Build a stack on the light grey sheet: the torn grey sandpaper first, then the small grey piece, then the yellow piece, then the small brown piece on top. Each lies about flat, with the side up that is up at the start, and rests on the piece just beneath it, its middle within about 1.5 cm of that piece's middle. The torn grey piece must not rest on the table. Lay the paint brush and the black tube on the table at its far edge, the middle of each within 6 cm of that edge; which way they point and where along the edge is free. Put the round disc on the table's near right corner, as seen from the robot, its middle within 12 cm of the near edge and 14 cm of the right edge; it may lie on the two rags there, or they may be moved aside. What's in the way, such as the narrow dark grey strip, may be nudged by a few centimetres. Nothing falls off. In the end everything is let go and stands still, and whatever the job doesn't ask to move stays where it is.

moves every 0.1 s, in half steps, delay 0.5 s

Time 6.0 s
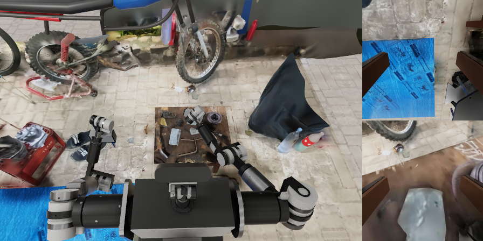C557 R534835490525567570594500466074e560769368 L383825412500600497600500501074e376802349

R501520501
R501512501e504494507
R501506501e504504502
R503502503
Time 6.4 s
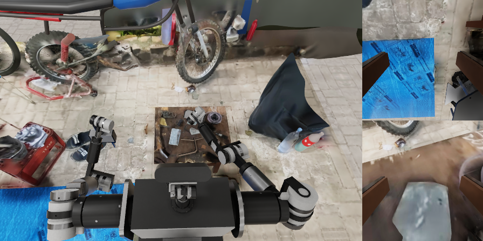C557 R534841491522569569595500470074e561767370 L383825412500600497600500501074e376802349

hold
hold
hold
hold
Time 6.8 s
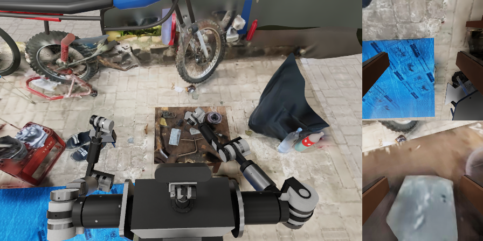C557 R533844491521569569596500470074e562766372 L383825412500600497600500501074e376802349

R500502500e506510497
Re504508499
hold
hold
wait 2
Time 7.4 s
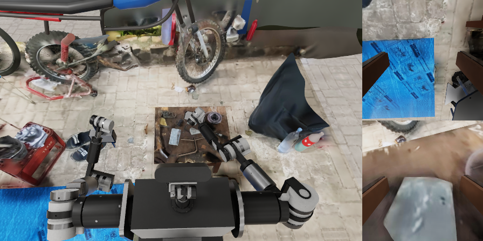C557 R534845491522569569595500470074e562766373 L383825412500600497600500501074e376802349

R500504500e506508497
R500504500e504508499
R500500500
R500500500500500500500
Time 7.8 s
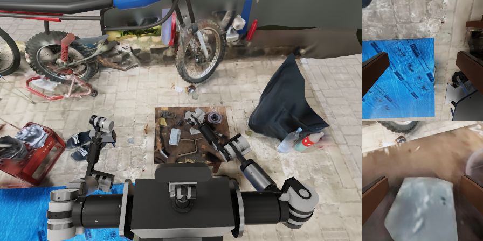C557 R534844491522569569595500470074e563766373 L383825412500600497600500501074e376802349

R497502497
hold
hold
hold
R500500500500500500495
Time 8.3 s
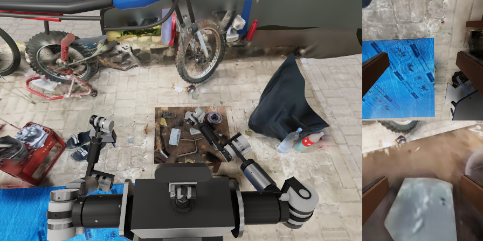C557 R534844491522570569595500470074e563767373 L383825412500600497600500501074e376802349

R500500500500500500495
R500500500500500500492
R500500500500500500492
R500500500500500500492
R500500500500500500492
R500500500500500500492
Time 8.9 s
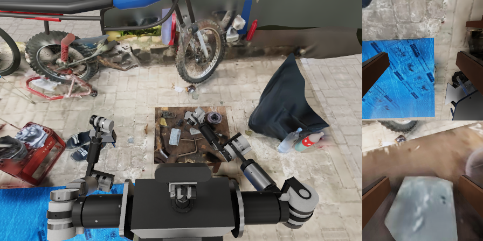C557 R534844491522570568595500470069e563767373 L383825412500600497600500501074e376802349

R500500500500500500492
R500500500500500500495
R500500500500500500495
R500490500500500500506
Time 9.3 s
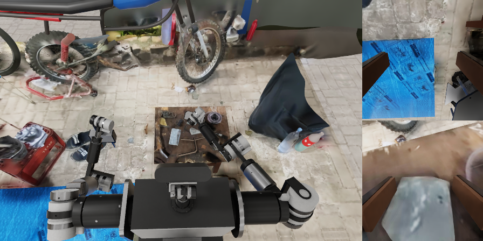C557 R534844491522570568595500470057e563767373 L383825412500600497600500501074e376802349

R500480500
R500480500
R500478500
R500480500
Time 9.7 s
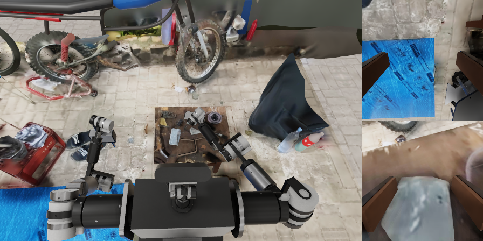C557 R534844491522570568595500470057e564767373 L383825412500600497600500501074e376802349

R501482501500498500500
R501490501
hold
hold
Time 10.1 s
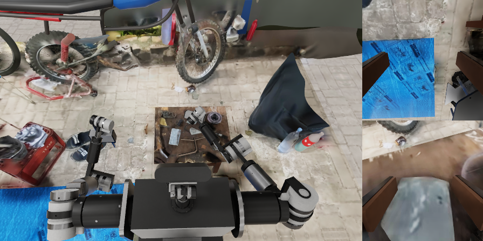C557 R533840491522570568595500470057e565770372 L383825412500600497600500501074e376802349

hold
R492486494
R486472488
R466482472500492500500
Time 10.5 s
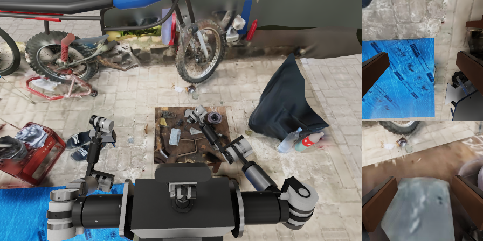C557 R533837491521570569596500471057e567772372 L383825412500600497600500501074e376802349

R449494457500486500500
R434502441501482501500
R421502434501478501500
R417504429500476500500
R416502428500476500500
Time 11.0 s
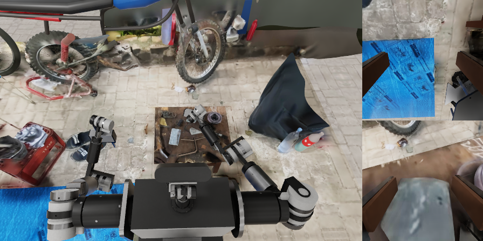C557 R529834488519570569596500473056e567775369 L383825412500600497600500501074e376802349

R416502428500478500500
R420504430500478500500e498522474
R428512438500480500500e503518483
R444520452501484499500
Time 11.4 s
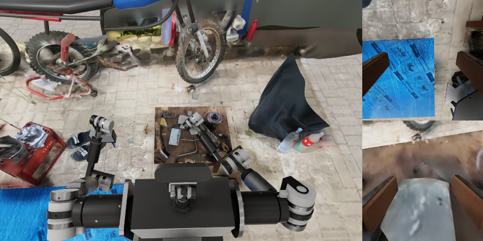C557 R514834474508569572599500489056e566785360 L383825412500600497600500501074e376802349

R467530471500488500500
R489540488499494499500
R500530497e512500510
R499514499e515498516
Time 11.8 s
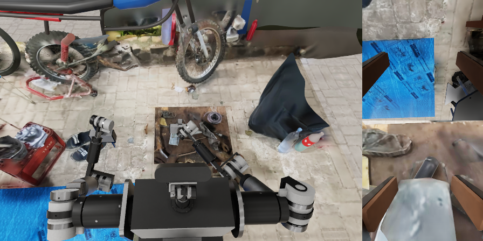C557 R496835460496569572600500505056e564791352 L383825412500600497600500501074e376802349

R500506503
R501506501
R500502500500500500514
R500500500500500500513
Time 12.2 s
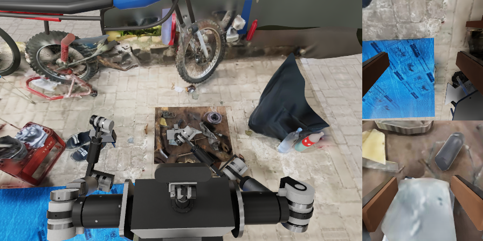C557 R492842455492570571599500511055e565792350 L383825412500600497600500501074e376802349

hold
hold
hold
hold
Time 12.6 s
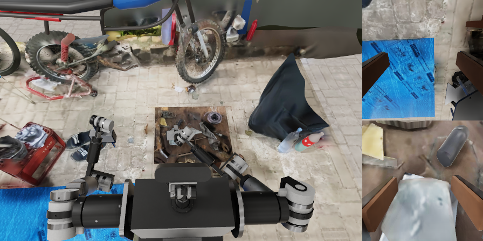C557 R492843456492569572599500511064e566792352 L383825412500600497600500501074e376802349

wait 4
R501484501500498500500
R501466501
R501456507497476500505
R502452511494456497505e569504542
R518460527493454496500e575490556
R519468540495454494500
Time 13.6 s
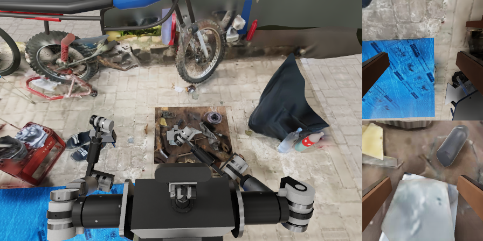C557 R492841455492569571599500512069e568792353 L383825412500600497600500501074e376802349

R523482547494456497500
R524494549494456497500
R525506548493454496500
R524512546493454496500
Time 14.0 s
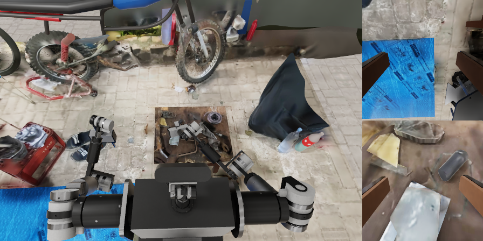C557 R492832458475573564592499538073e577791359 L383825412500600497600500501074e376802349

R516520532494462497500
R508526517496472498500
R503514506497486500500
hold
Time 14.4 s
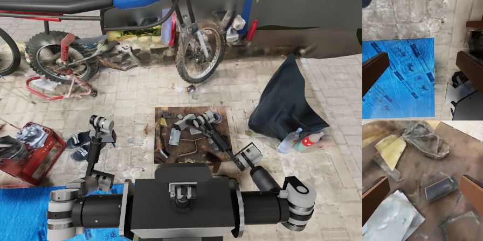C557 R497831467457577548573498569073e585785370 L383825412500600497600500501074e376802349

hold
hold
hold
R499510499500496500500
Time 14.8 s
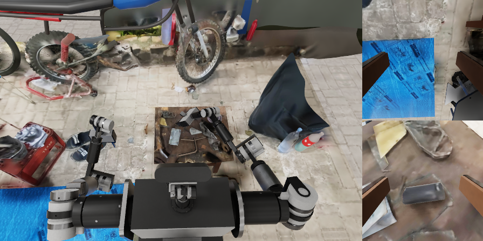C557 R499835472449579535556500583073e585778376 L383825412500600497600500501074e376802349

R499520499500492500500
R500524497500490500500
R500524497500490500500
R499522499500492500500
R499520499500492500500
R500516500
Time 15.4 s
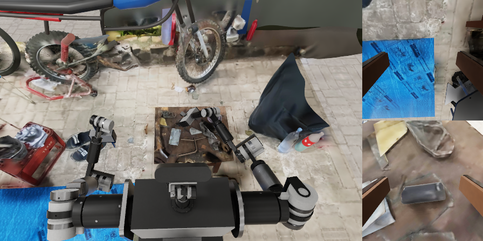C557 R499837472448579533554500584073e585777376 L383825412500600497600500501074e376802349

R500512500
R500510500
R500506500
R499502499500500500495
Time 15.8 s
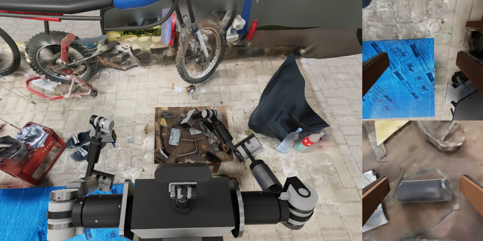C557 R499842471446579529548500588073e583776376 L383825412500600497600500501074e376802349

R500500500500500500495
R500502500500500500492
R500500500500500500492
R500500500500500500492
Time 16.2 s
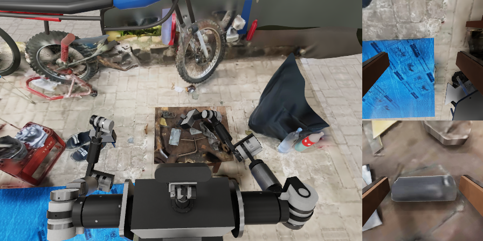C557 R499844471445579529547500588073e582775377 L383825412500600497600500501074e376802349

R500500500500500500492
R500500500500500500492
R500500500500500500495
R500500500500500500495
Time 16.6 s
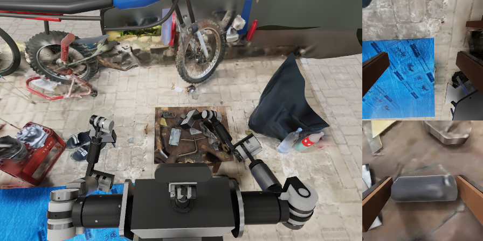C557 R499844471445579529547500588061e581775376 L383825412500600497600500501074e376802349

R500490500500500500506
R500482500
R500480500
R500478500
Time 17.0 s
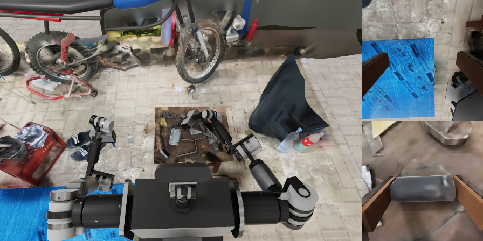C557 R499844471445578529547500588057e582775377 L383825412500600497600500501074e376802349

R500478500e494500497
R500480500e493500496
R497488500
hold
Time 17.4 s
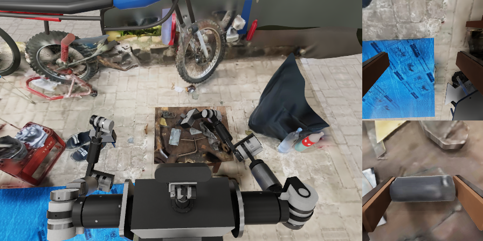C557 R499841471445578529548500588057e582775377 L383825412500600497600500501074e376802349

hold
hold
R507482504
R512466510501502499500
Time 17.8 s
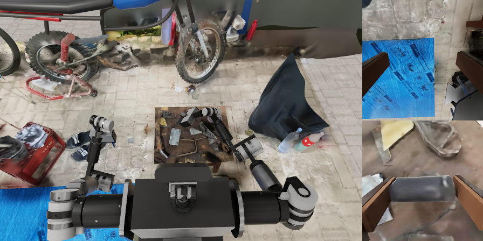C557 R499837471445578529548500588057e583775376 L383825412500600497600500501074e376802349

R539472532501518499500
R565484552500530500500
R586494565500536500500
R595498572500540500500
R599500577500542500500
R599502577500544500500e507482513
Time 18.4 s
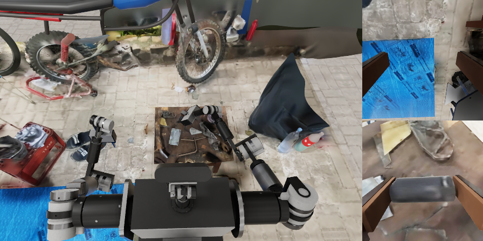C557 R503832475448579533553500585057e585775378 L383825412500600497600500501074e376802349

R584520564500540500500e494482508
R562540549500534500500
R535548525499520499500
R508548506499510499500
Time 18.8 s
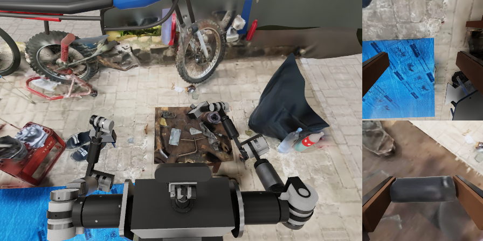C557 R523832490460579547576500565057e591774380 L383825412500600497600500501074e376802349

R500532500
R499516499
R500508500
R500506500
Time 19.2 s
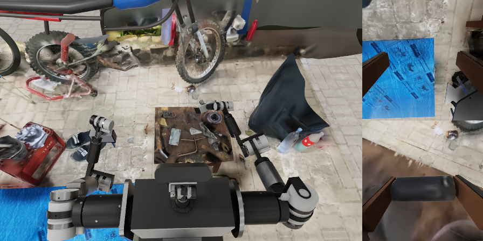C557 R537839501473579555590500544057e590771381 L383825412500600497600500501074e376802349

R500502500500500500515
R499500499500500500515
R500500500500500500506
hold
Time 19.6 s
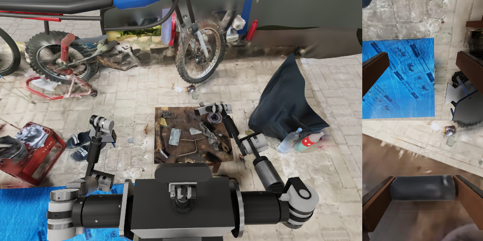C557 R537844501474579556591500542057e587769382 L383825412500600497600500501074e376802349

hold
hold
hold
hold
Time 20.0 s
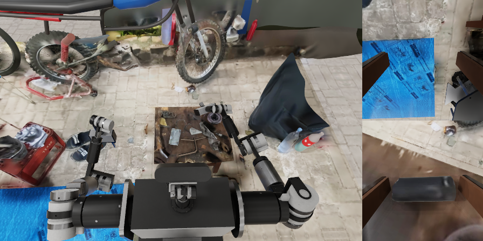C557 R537844501474579556591500542071e587769382 L383825412500600497600500501074e376802349

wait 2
R500484497
R499466496
R495452483494492497492
R491440470489486494492
R482450443488484490500
R472466414485482487500
R466486400483480488500
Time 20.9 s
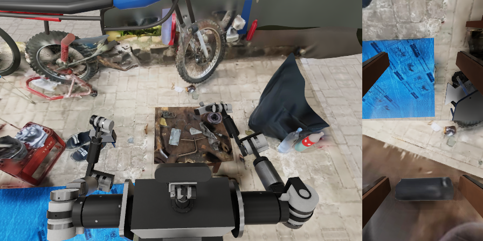C557 R537840500474579556590500543071e589770382 L383825412500600497600500501074e376802349

R466498397483480488500e481534471
R466504397483480488500e473530471
R464504400485480490500
R473514421488484490500
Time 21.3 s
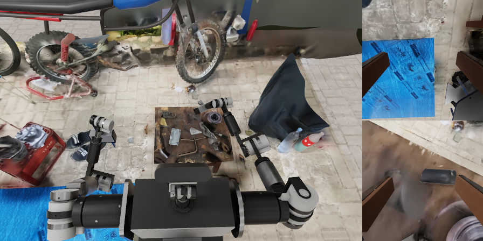C557 R532830487474587543584498554064e591773380 L383825412500600497600500501074e376802349

R478524438488488493500
R486528461492490494500
R493530484496492496500
R499518493
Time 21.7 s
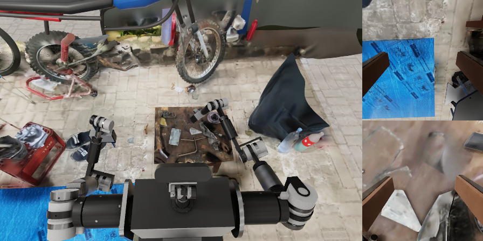C557 R525830465477593528575499567064e588779376 L383825412500600497600500501074e376802349

R500504497
hold
hold
R500510500
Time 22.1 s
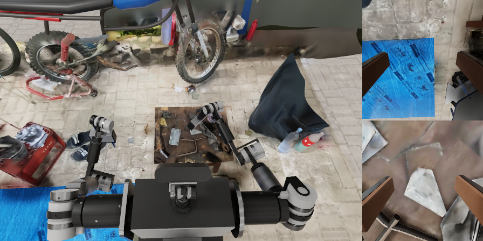C557 R522836456480596520569500572064e586780374 L383825412500600497600500501074e376802349

R499520499
R497524497
R499524499
R500524497
R500522497
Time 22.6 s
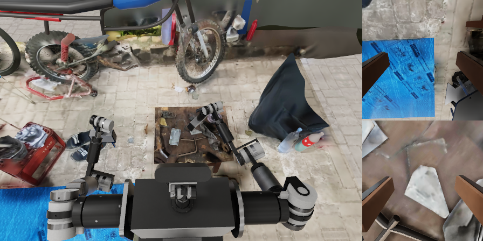C557 R522837456480596520569500573064e585781373 L383825412500600497600500501074e376802349

R500518500
R500514500
R499510499
R500506500
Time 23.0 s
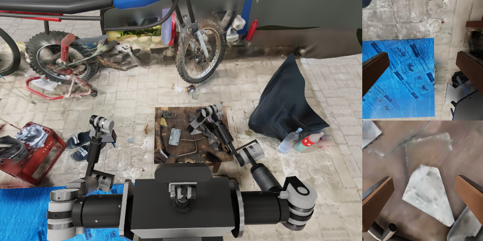C557 R522842455480596519569500572064e585782372 L383825412500600497600500501074e376802349

hold
hold
hold
hold
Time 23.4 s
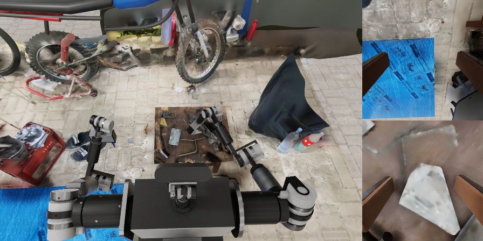C557 R522845455480596519569500572064e585782372 L383825412500600497600500501074e376802349

R500500500500500500495
R500500500500500500495
R500500500500500500492
R500500500500500500492
R500500500500500500492
R500500500500500500492
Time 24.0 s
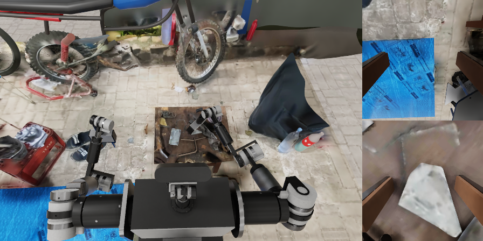C557 R522846455480596519569500573061e585782372 L383825412500600497600500501074e376802349

R500500500500500500492
R500500500500500500492
R500500500500500500492
R500500500500500500492
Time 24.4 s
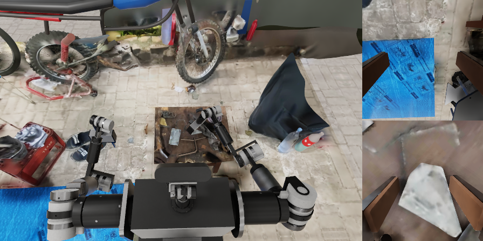C557 R522846455480596519569500573048e585782372 L383825412500600497600500501074e376802349

R500500500500500500495
R500500500500500500506
R500492500
R500482500
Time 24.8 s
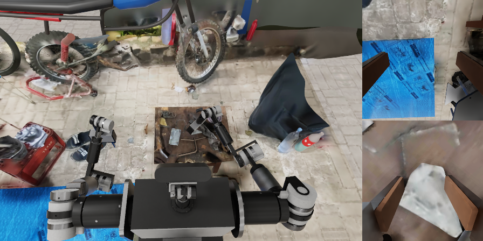C557 R522846455480596519569500573042e585782372 L383825412500600497600500501074e376802349

R500476500
R500476500
R500478500
R500480500
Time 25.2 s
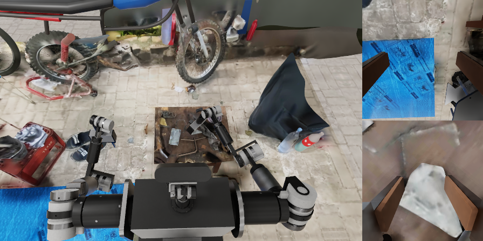C557 R522845455480596519569500573042e585782372 L383825412500600497600500501074e376802349

R500488503
R500496503
hold
hold
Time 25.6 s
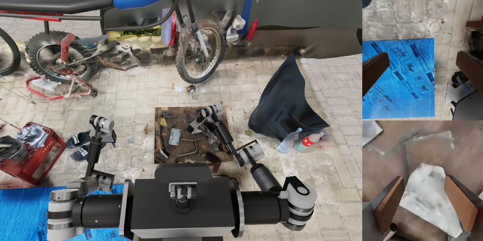C557 R522840455480596519569500573042e585782372 L383825412500600497600500501074e376802349

hold
R494486497
R489470497
R464478490
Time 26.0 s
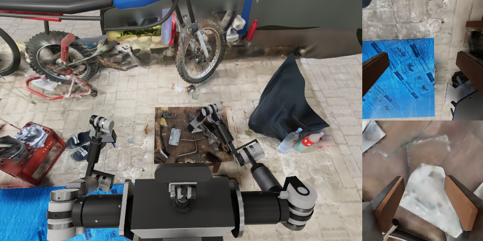C557 R522839455480596519569500573042e584781373 L383825412500600497600500501074e376802349

R441490484
R420496476
R409498473
R405498471
R406498473
R420506476
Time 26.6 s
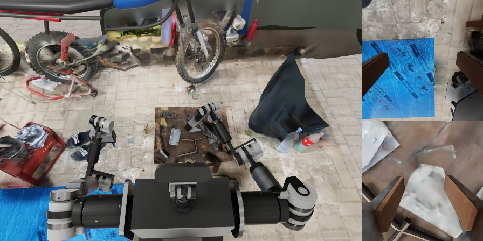C557 R515835453480596519569500572041e580778373 L383825412500600497600500501074e376802349

R438510481
R461516487
R479520492
R490512495499500499492
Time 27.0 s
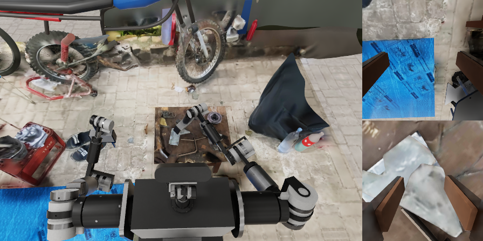C557 R495835447480596519569500572041e568773371 L383825412500600497600500501074e376802349

R499502499499500499495
R500498500500500500492
R500500500500500500495
R500500500500500500492
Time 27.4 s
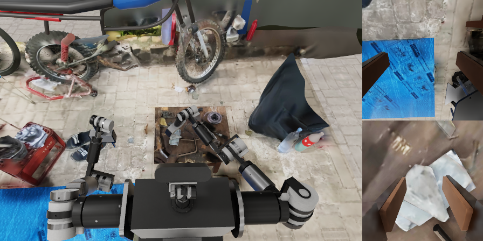C557 R485838445480596519569500573037e560768370 L383825412500600497600500501074e376802349

R500500500500500500492
R500500500500500500492
R500500500500500500492
R500500500500500500494
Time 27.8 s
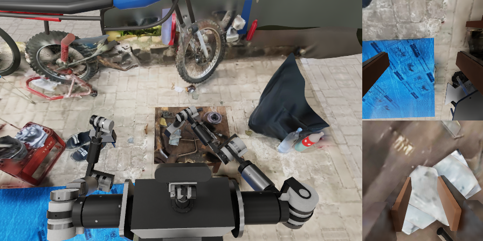C557 R485838444480596519569500573025e559767370 L383825412500600497600500501074e376802349

R500500500500500500495
R500500500500500500495
hold
hold
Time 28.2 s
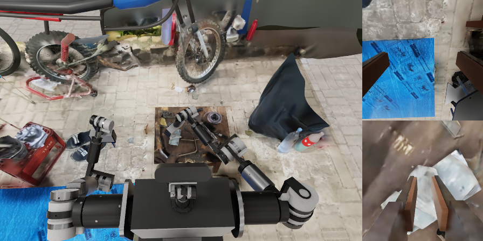C557 R485838444480596519569500573011e559767370 L383825412500600497600500501074e376802349

hold
R506482497 L514502515502498493500
R511462495 L527504526505496485500
R539464486500492500540 L545506542506492475500
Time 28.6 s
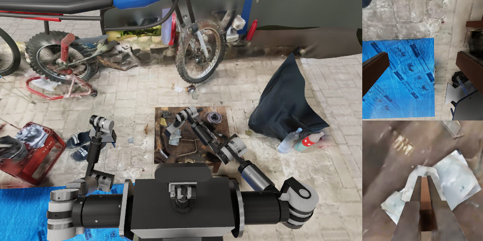C557 R485838444480596519569500573000e559767370 L383825412500600497600500501074e376802349

R567470475500484500540 L559510557508490468500
R592488466499482499522 L573510569510488461500
R607498460499480499500 L582512579511486456500
R617502458500478500500 L586512583511486454500
R619504457500478497500 L588512585510486452500
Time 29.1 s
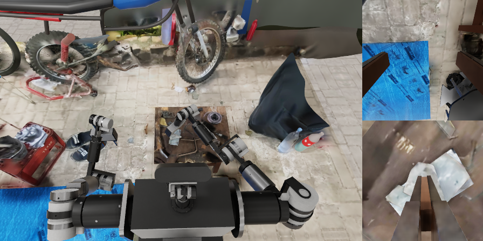C557 R489832442480596518567500575020e564772370 L389826418511599501599489504074e379801350

R617504456500480497500 L588512585511486454500
R612504458499480499500 L585510582511486454500
R594514466499482499500 L585510582511488454500
R580522471500486500500 L586512583513486452500
